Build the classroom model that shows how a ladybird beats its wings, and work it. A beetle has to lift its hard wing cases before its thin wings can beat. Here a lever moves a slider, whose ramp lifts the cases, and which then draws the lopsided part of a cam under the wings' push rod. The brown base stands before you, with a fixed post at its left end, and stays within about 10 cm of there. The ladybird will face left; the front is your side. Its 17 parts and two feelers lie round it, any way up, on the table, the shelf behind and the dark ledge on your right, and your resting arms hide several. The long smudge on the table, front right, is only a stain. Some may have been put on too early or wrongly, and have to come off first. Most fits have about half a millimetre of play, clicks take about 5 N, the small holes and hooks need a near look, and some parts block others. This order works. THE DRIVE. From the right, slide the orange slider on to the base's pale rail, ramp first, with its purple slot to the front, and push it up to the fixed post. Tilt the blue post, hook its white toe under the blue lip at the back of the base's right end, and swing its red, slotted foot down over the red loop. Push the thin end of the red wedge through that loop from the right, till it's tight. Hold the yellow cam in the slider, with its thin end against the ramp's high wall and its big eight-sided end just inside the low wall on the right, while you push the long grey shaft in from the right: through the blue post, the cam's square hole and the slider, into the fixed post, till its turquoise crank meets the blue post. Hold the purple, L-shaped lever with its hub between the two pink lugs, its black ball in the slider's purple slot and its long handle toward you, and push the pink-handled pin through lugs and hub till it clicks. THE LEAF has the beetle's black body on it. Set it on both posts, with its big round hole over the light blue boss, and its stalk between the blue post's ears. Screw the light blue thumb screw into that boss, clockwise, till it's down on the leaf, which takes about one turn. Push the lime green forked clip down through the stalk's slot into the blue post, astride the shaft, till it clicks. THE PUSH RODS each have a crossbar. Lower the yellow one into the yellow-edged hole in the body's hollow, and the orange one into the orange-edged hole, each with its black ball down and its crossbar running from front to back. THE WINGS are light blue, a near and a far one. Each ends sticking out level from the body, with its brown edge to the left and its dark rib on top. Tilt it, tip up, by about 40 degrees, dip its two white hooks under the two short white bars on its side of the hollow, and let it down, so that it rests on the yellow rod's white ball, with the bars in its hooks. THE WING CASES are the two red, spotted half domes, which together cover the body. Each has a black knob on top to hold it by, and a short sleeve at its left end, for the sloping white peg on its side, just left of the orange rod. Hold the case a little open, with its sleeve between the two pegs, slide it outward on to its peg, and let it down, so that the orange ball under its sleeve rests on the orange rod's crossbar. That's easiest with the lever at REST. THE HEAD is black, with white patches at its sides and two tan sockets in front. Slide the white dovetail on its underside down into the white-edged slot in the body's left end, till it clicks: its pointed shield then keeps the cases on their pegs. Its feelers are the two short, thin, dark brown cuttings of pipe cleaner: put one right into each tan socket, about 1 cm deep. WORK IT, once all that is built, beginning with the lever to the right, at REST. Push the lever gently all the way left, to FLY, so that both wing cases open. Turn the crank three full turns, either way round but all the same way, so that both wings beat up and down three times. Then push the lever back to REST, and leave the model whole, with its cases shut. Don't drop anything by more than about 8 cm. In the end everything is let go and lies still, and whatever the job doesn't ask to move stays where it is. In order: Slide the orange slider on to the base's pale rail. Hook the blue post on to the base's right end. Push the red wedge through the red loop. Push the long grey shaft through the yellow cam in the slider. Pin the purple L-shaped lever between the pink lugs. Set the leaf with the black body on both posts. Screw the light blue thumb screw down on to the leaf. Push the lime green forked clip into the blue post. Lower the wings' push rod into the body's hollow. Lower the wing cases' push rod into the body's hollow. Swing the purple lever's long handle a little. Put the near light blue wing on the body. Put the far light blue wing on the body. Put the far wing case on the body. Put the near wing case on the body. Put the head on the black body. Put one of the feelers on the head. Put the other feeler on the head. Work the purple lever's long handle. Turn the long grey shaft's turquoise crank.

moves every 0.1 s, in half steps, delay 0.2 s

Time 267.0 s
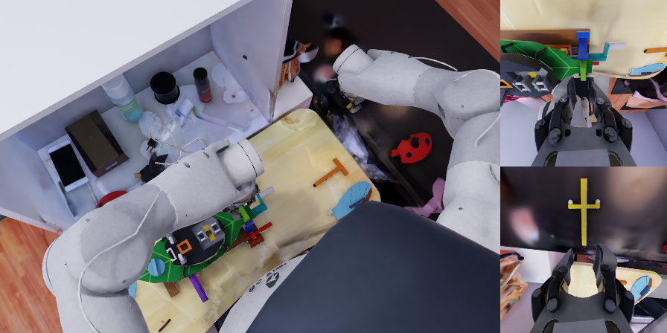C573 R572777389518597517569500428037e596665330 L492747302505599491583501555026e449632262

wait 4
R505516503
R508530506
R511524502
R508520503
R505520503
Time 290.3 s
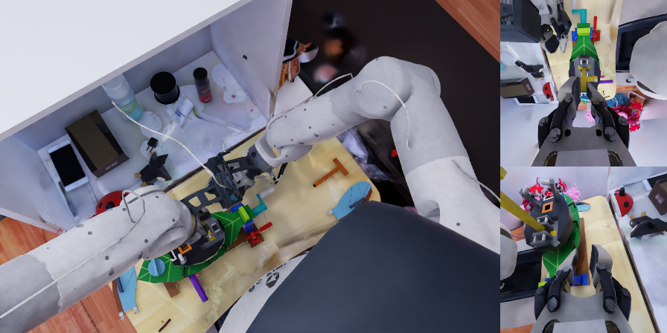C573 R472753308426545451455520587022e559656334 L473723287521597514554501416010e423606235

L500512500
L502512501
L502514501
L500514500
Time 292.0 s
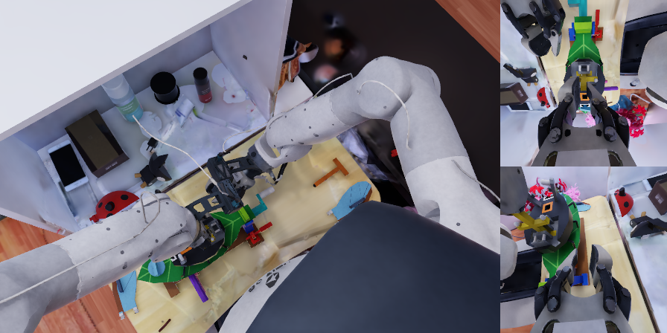C573 R472753308426545451455520587022e559656334 L473738287521597514554501416010e423616241

L501520498
L500514500
L500512500
L500514500
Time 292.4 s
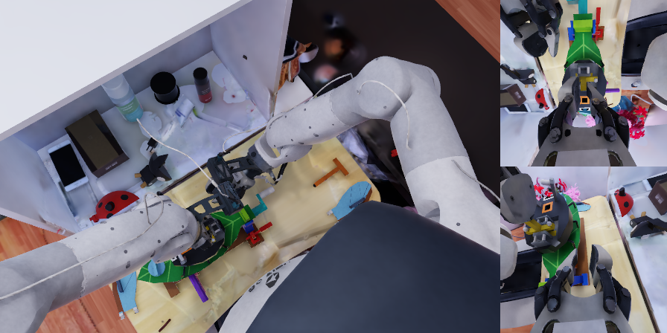C573 R472753308426545451455520587022e559656334 L473741287521597514554501416010e424619242

L500514500
L500512500
L500508500
hold
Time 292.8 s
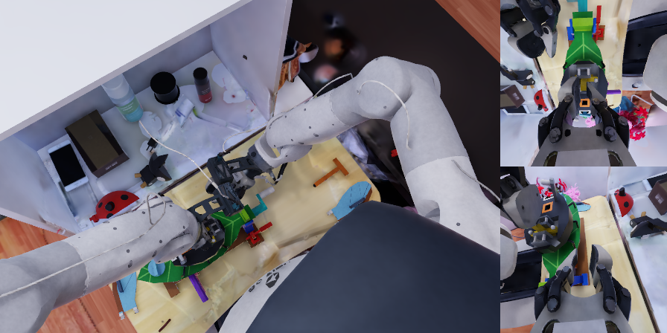C573 R472753308426545451455520587022e559656334 L473744287521597514554501416010e424620243

hold
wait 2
L500500500501500498517
L500500500501500498517
L500500500500500500514
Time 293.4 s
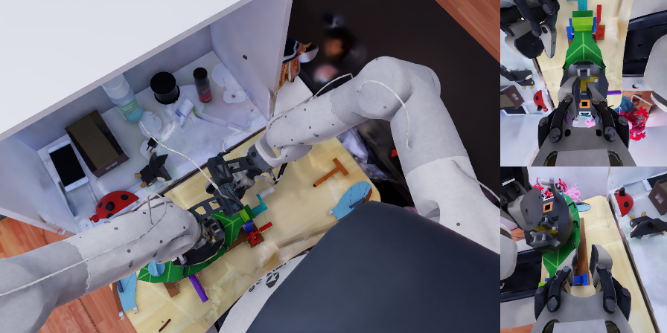C573 R472753308426545451455520587022e559656334 L473744287521597514554501416011e424621243

L501500498
hold
hold
hold
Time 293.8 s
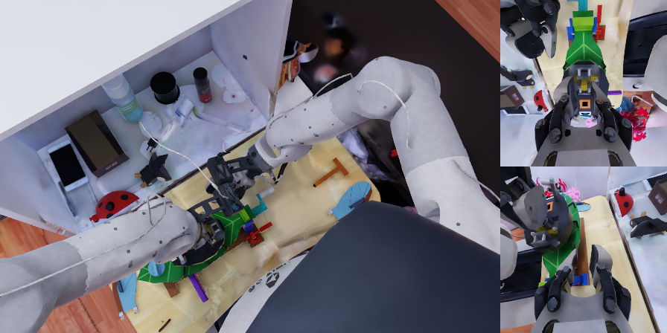C573 R472753308426545451455520587022e559655334 L473744287521597515554501416025e424621243

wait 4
R524500507503498495500 L495482497
R547498512508498491500 L492466494
R565500525516498484500 L488454497503496499500
R571500523518496481500 L489452498504492498500
R556496521513496484500 L491462499501492498500
R558498522512496486500 L494468501504486498500
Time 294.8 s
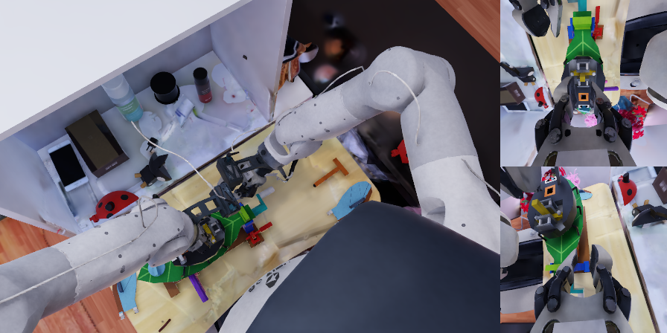C573 R482754310431555453454518587022e563650335 L472738285522596515555501417025e422617240

R567502523516494484500 L496470502505480496500
R567502523516496484500 L497474501505480496500
R565502522514496483516 L499484502504490498500
R569504522514496483516 L500494500
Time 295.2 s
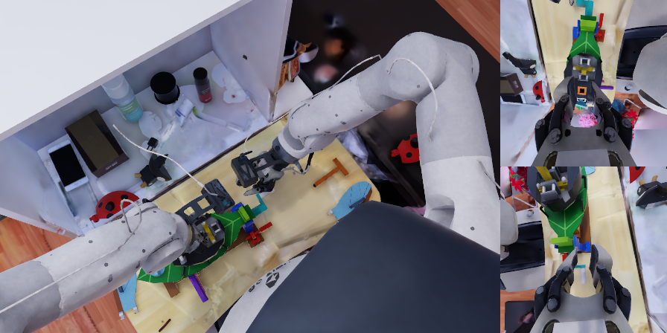C573 R494754314440567456452514587022e568641336 L471732285522596520565501424025e420613235

R573504525517496482510
R548502518511498488500
R547504517509498489500
R563510521513496484500
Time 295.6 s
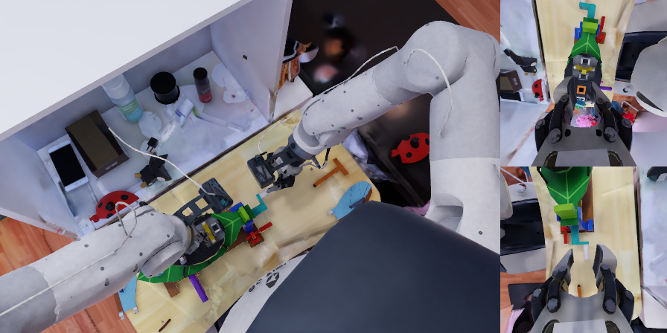C573 R507755318449577461451511586037e572634335 L471731285522595521567501425025e419613233

R575512524515496481500
R547506517511498488500
R546508514511498488500
R560514518516496484500
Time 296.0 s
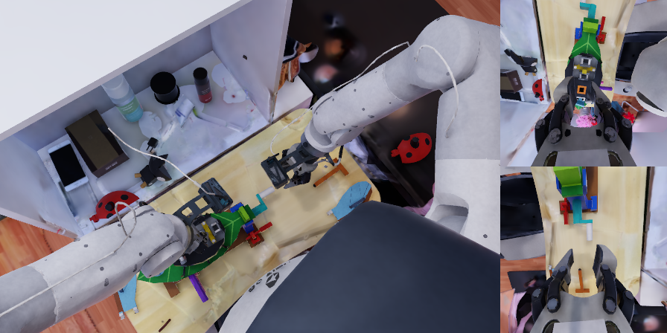C573 R518757321459585467449509586037e574630334 L471731285522595522567502425025e419613233

R570516521518494481500e490478493
R569520520519494479500e480482494
R570526521520492477500
R556522513515494481500
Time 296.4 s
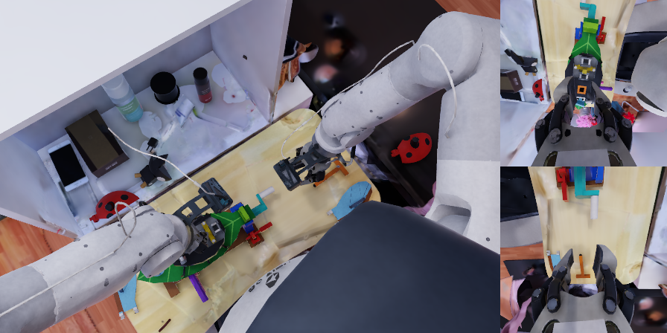C573 R530759325470592476447505585037e573627334 L471731285522595522567502425025e419613233

R552528513516494480500
R553538514519494475500
R539528507512496482500
R523530501510496485500
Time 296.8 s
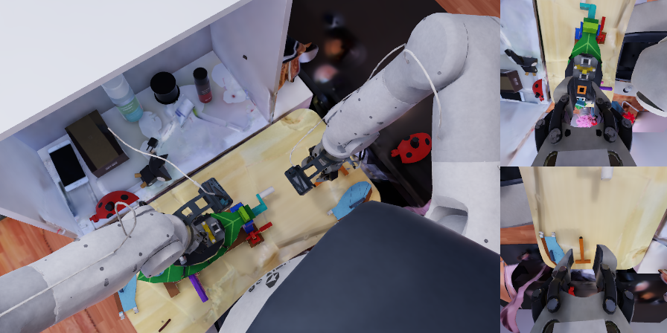C573 R541765329485598488444502583037e569626333 L471731285522595522567502425025e419613233

R520536506513494484500
R517536504513494484500
R511524505509498489500
R504520501
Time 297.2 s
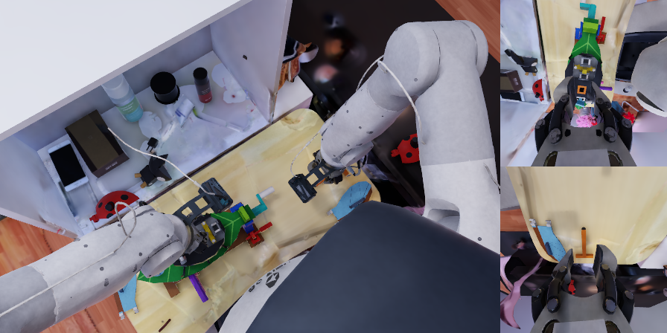C573 R546772330497600496441501581037e563630334 L471731285522595522567502425025e419613233

R501520503
R502520504
R501516506
R501514503
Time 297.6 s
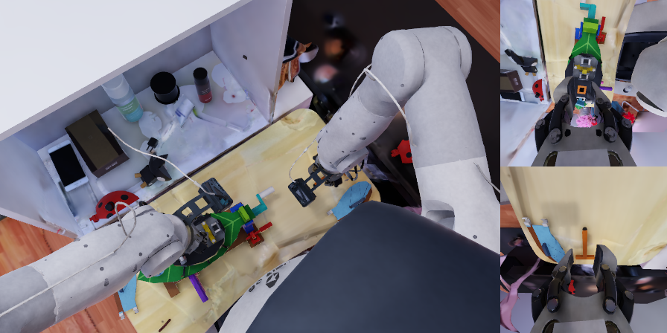C573 R547776329500600499440501580037e560634334 L471731285522595522567502425025e419613233

R498514503
R498516503
R499512504
R501506503
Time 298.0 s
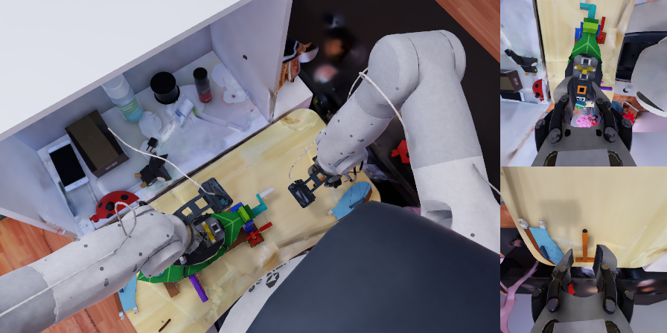C573 R548779330500600499440501580037e559637334 L471731285522595522567502425025e419613233

hold
R499500504
R499500504
R499500504
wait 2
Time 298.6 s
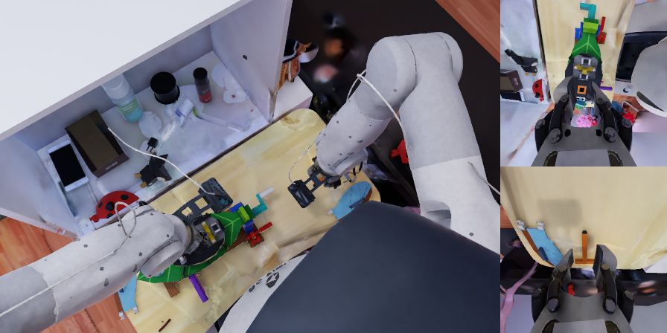C573 R548780330500600499440501580037e559639334 L471731285522595522567502425026e419613233

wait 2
R500516500
R498530499
R499524497
R499520497
R498520499
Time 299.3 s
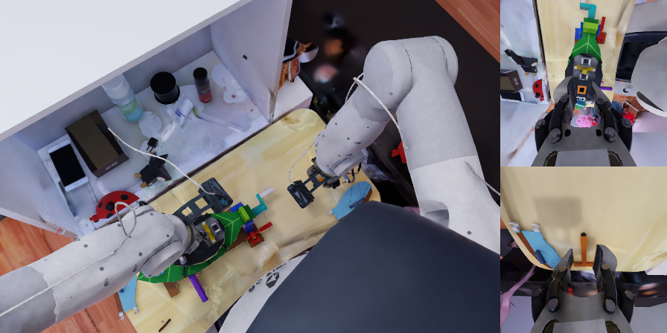C573 R548783330500600499440501580037e558642334 L471731285522595522567502425026e419613233

R499520497
R498518499
R498514499
R498512499
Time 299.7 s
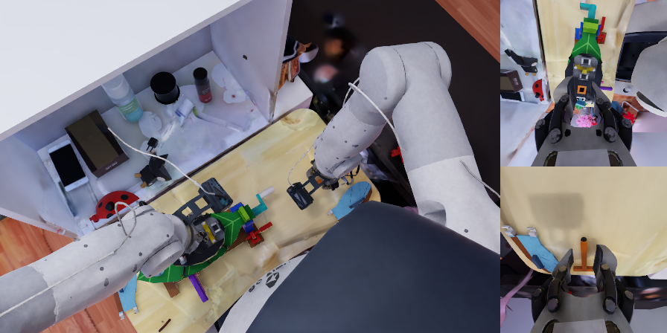C573 R548787330500600499440501580037e558645334 L471731285522595522567502425026e419613233

R498514499
R498514499
R499508497
hold
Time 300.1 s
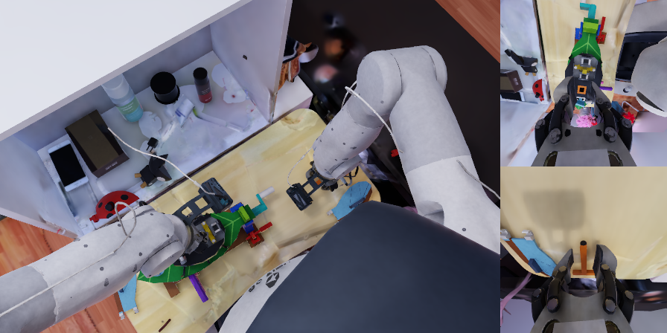C573 R547789330500600499440501580037e557648334 L471731285522595522567502425026e419613233

R498502499500498500464
R498500499500498500464
R500500500500500500476
R500500500500500500489
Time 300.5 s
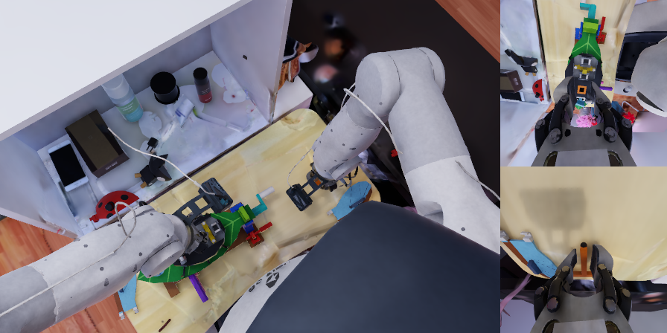C573 R547790330500600499440501580018e557648334 L471731285522595522567502425026e419612233

R500500500500500500489
R500500500500500500489
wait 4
R500482500 L501494510506512502500
R500466500 L499488519512526501500
R500456500504490501490 L497486522514530500500
R502454501508482503490 L494488520516530501500
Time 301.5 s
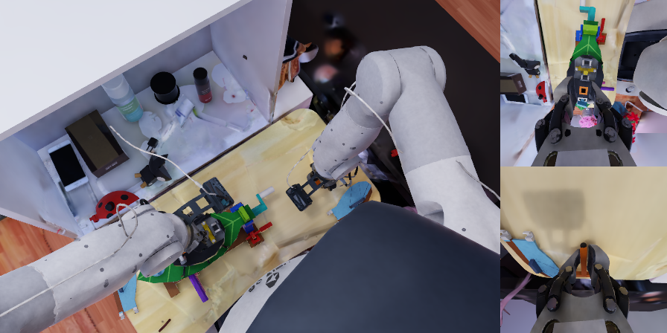C573 R547788330500600499440500580012e557647334 L471730287523594523561504421026e419612233

R497464498511472505490 L494488520516532501500
R496474499514468504490 L494488520513532502500
R496480495514466504490 L493486522513530502500
R493482496514466504490 L493486522516530501500
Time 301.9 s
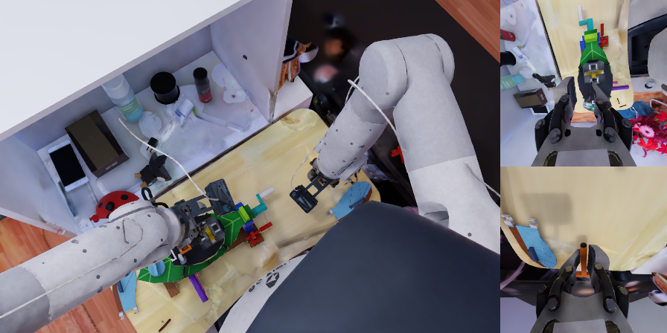C573 R546781330496600506428493569012e555639333 L471727291529591528540514410026e419611232

R492482494514466504490 L491486521516530501500
R489480495513464506490 L491486521516530501500
R489480495514464504490 L493484522516532501510
R489480495514466504490e452492478 L493484522514532500510
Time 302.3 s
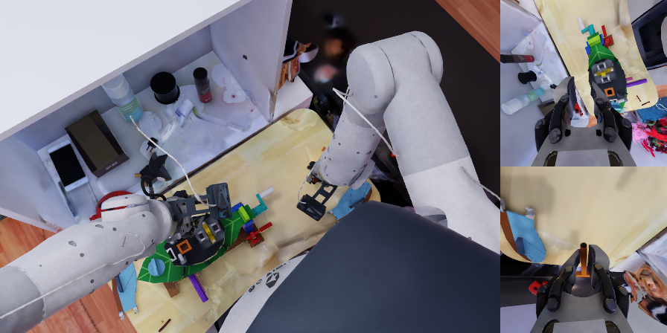C573 R543777330488598514414483548012e549636331 L470724296536588531518526405026e419610231

R486480493514466504490 L492486523514530500506
R484480494514464504490 L492486523516530501500
R483482493514466504490 L494488520515530503500
R483482493514466504490 L495490518515530503500
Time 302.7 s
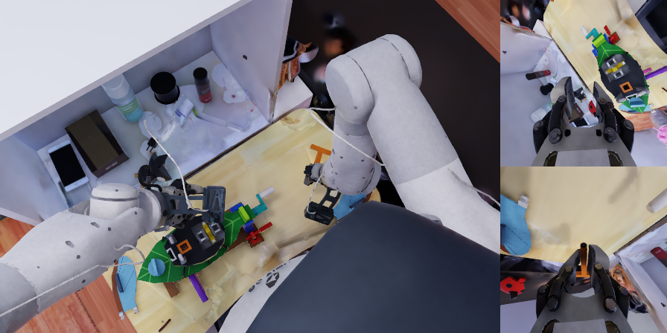C573 R539773329479596520406475522012e541635327 L469720300543584532495537407035e419610231

R479482491514466504490 L497490519516532501500
R481480492514466504490 L497490519514532500500
R479480491514464504490 L497492519514532500500
R478482493514466504490 L497494519516532501500
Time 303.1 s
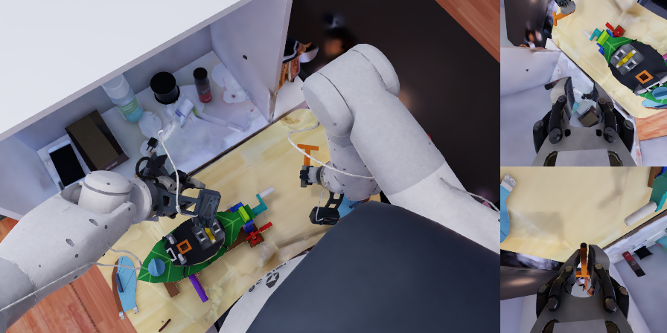C573 R534768328469592524405469495012e532635322 L469717304550581530473547416035e419610232

R474482492513466506490 L499496519516532501500
R474480492514464504490e489498491 L501496517514532500500
R476480493516466506490e502494501 L502498516514530500500
R472478496514468507490 L502498516516530501500
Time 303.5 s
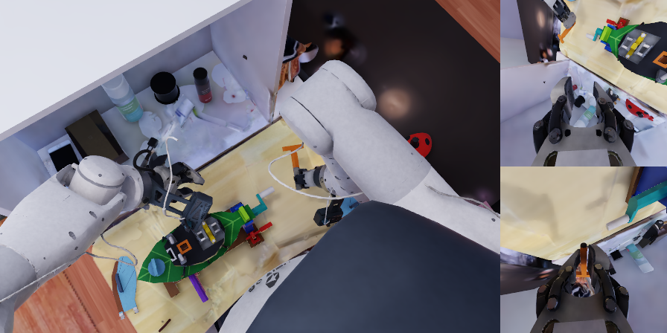C573 R528764326459588523411467468012e525636316 L468715308556578526454556431035e421611235

R471480493513466506490 L504500512516532501500
R473480494516466506490e499492497 L506500513514532500500
R473480494516466506490e510490507 L508504513514532500500
R469476496514468507490 L509506511517532499500
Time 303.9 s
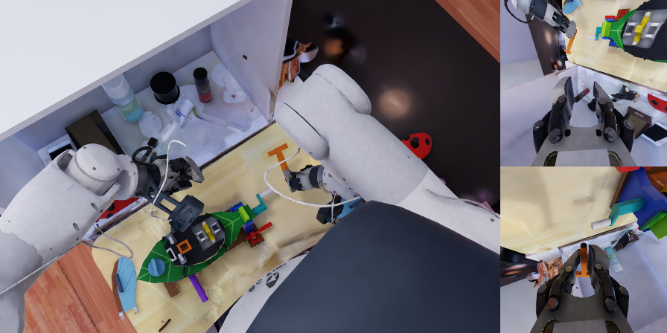C573 R521760324449583520425467443012e523635314 L468714311561576521440563451035e422614238

R467478495514468507490 L512508508516534498500
R466478497514466507490e504486501 L510510507514534500500e520516528
R466478497516464508490e513482509 L521522509512522501500e522516529
R463474502516468508490 L528536504506512502500
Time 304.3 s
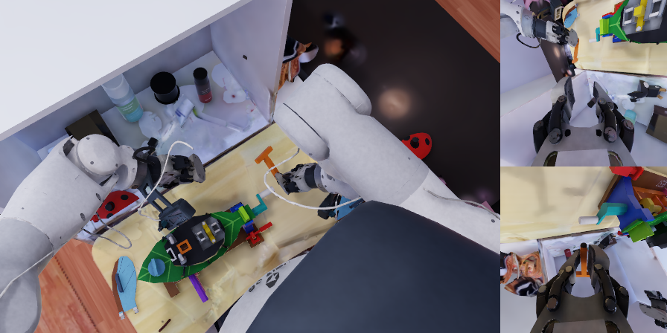C573 R515756322441579513443471423012e522634313 L470714313566574514431567475035e425617243

R465478498514468507490 L521528497
R463476497516464508490e509482504 L508512498
R468478498516464508490e517480511
R466476501516468508490 L501504498
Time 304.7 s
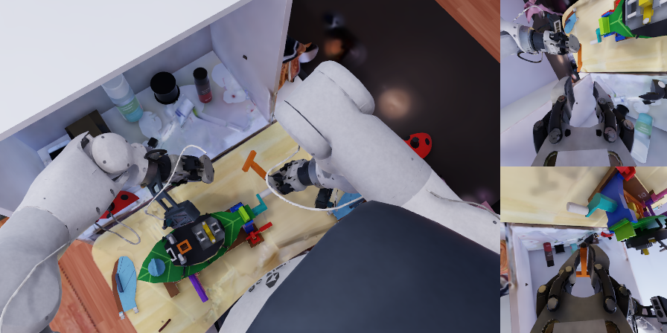C573 R508752320434575505467477409012e523631313 L474719314567573512428568484035e428620247

R465476498516468508490 L502504497
R466476497516466508490e509482501 L502504497
R469478499514466507490e518480509 L502502497
R472478503512474508490
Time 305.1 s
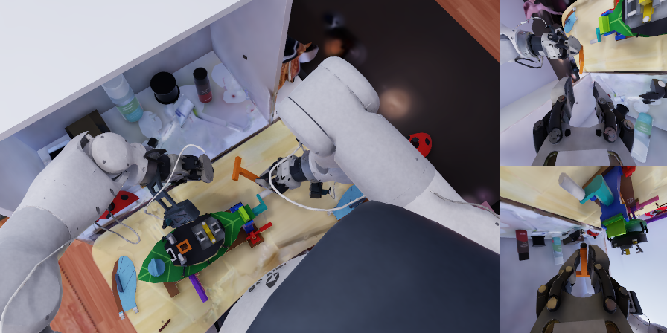C573 R502747318430571495492486401012e524628313 L474719314567573512428568484035e428620247

R479484503510480507490
R483488501507484504490
R484490502506490502490e518484512
R484488502505492503490e525482517
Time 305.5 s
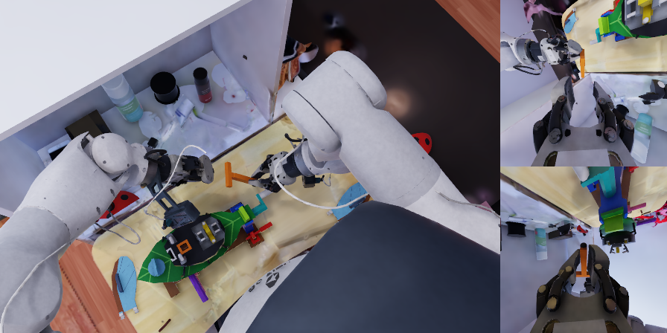C573 R498744317429569488510493401012e525625313 L474719314567573512428568484035e428620247

R484486502504492505490
R486490500505492503490
R487490501505492503490
R491494499503494502490e511492505
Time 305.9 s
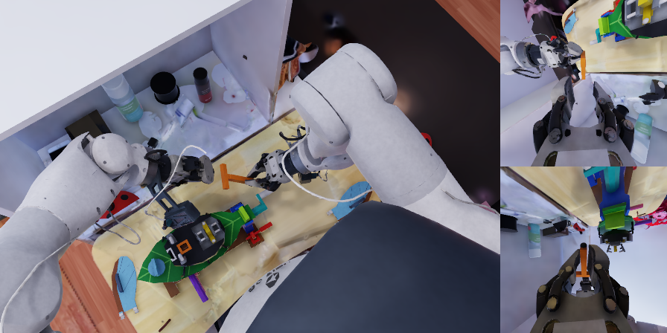C573 R495742317429569485517496402012e528623315 L474719314567573512428568484035e428620247

R494496501e512494508
R496496502
hold
hold
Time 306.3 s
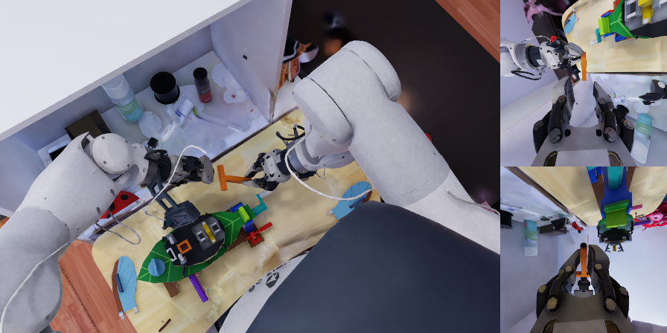C573 R494742317429568484520498402012e528622315 L474719314567573512428568484035e428620247

hold
L511514502
L522524503
L519522501
L514518500
L512518503
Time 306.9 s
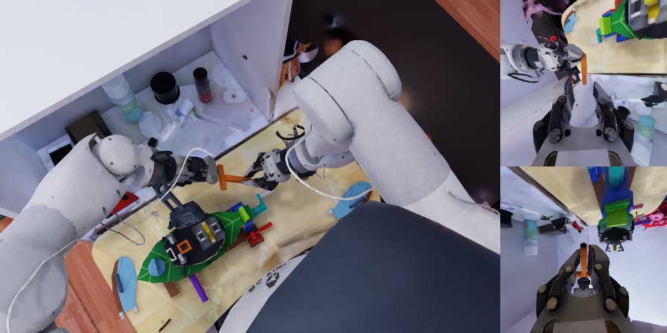C573 R494741317428568484520498402012e529622315 L477722314567573512429568484035e429622248

L513518502
L511514502
L508512503
L508510503
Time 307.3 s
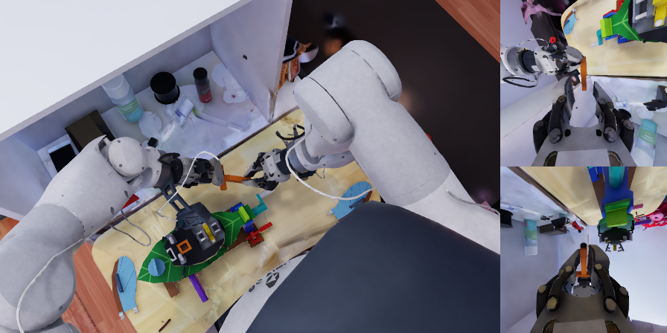C573 R494741317428568484520498402012e529622315 L479725314567573512429568484035e430624250

L509512504
L511512502
L506508502
L503502502
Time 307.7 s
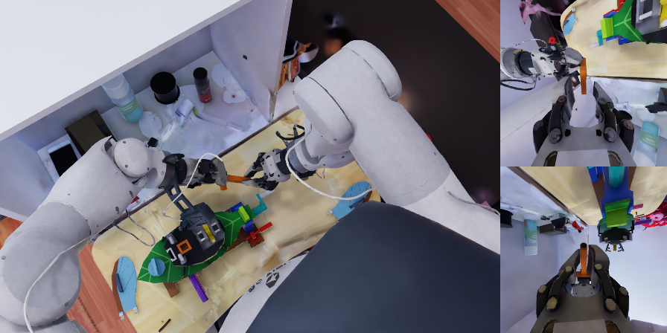C573 R494741317428568484520498402012e529622315 L481727315567573512428568484035e431625251

hold
L502500501500498500465
L501500503500498500465
L500500500500500500478
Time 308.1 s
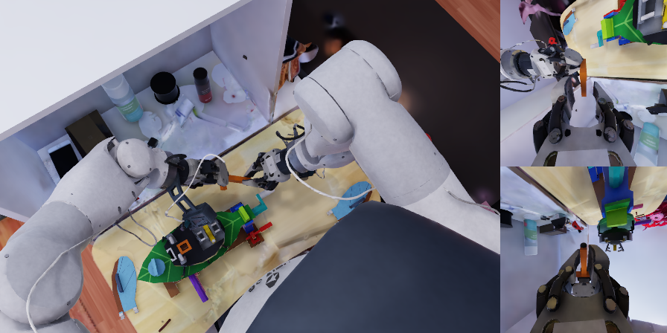C573 R494741317428568484520498402012e529622315 L481727315567573512428568484029e431626251

L499500502500500500491
L500500500500498500491
L500500500500498500491
hold
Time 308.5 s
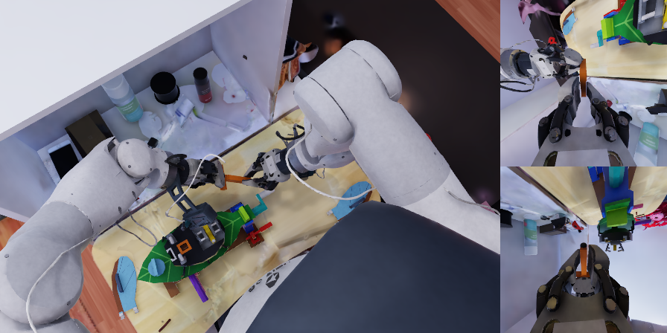C573 R494741317428568484520498402012e529622315 L481728315567573512428568483010e431626251

hold
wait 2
R500500500500500500514
R502500501500500500513
R517486504500500500511
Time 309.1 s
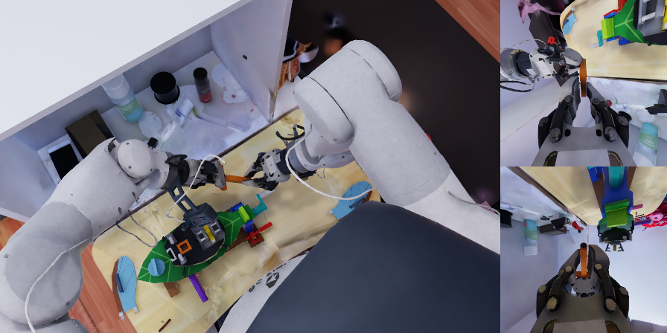C573 R494741317429568484520498402012e529621315 L482728315567573512429568483010e431626251

R530472508
R541462511
R543460512
R528476509
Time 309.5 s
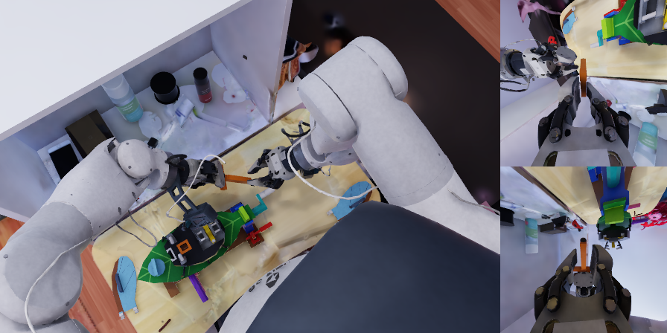C573 R497738318428568484521498402023e530619315 L481728315567573513429568483010e431626251

R509492504
hold
hold
R486490510498500499500 L489494483497498508491
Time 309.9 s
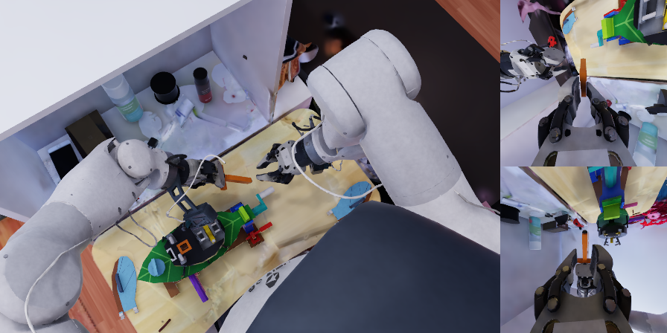C573 R502734319428568484520499402023e532615314 L481728315567573513429568483010e431625250

R471480522498500496500 L477488466496494514491
R454470537499500494500 L469482453494492520491
R446464541497502493500 L469480446492492523491
R451466537499502494500 L476480453492492519491
R449468536500500493500 L475478454493492517491
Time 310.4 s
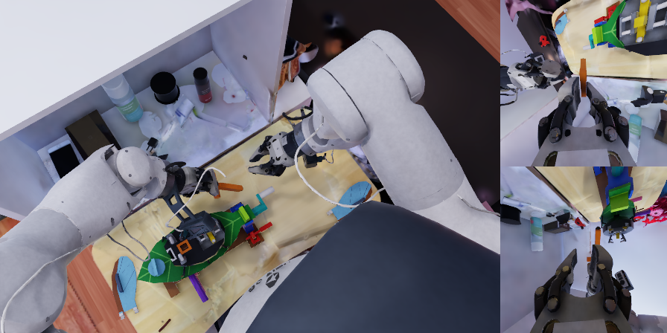C573 R496730324431570483518494402023e531611311 L477725308558581513423559477010e430616247

R447470537497500491500e513476492 L470478451492492519491
R443466539497500491500e518478498 L470476451493492522491
R439462541495504489500 L471478454494492520491
R438464538495504489500 L472478455492492519491
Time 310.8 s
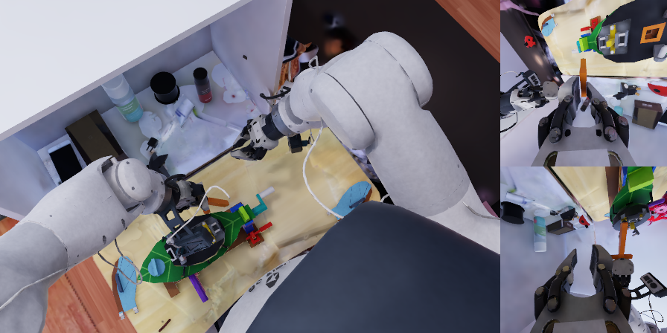C573 R487724331436575482516490402023e531607308 L471721299545588512417546469010e430605241

R438468535496500488500e503498502 L472480455492492519491e522450478
R439474534494502484500e505504511 L478482461495492518491e525456481
R430470533492504487500 L477488463494492520491
R432474527493502486500 L478490464493494517491
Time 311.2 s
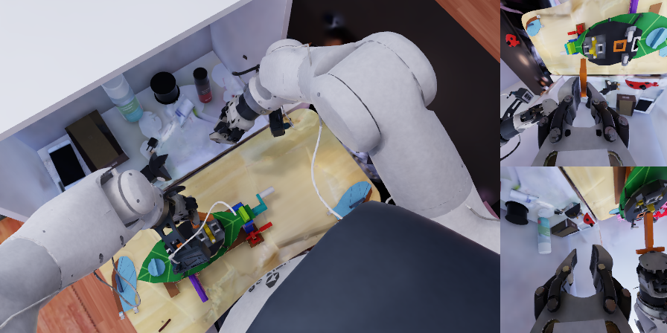C573 R476718338443580480511484402023e531606307 L466717290532594510414534462010e433595236

R433486518490504479500 L477492463491492521491
R429494513489504473500e490550529 L473494458489488527491
R451500505495500482500e510538538 L484498470495492518491
R449506490490506486500 L488508478494494520491
